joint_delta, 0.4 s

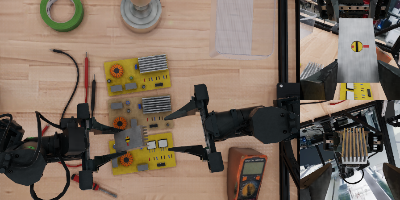R joints 8 76 23 43 -2 -163, -59 -76 198, -17 97 -16, -94 -12 31, 62. L joints -21 93 32 50 -24 -24, -83 36 167, 7 -98 -19, -95 -13 29, 44. Camera -4 -11 704, 3 -4 -100, 1 -100 4

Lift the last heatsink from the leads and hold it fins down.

R500500500500500500501 L506540497579504504456
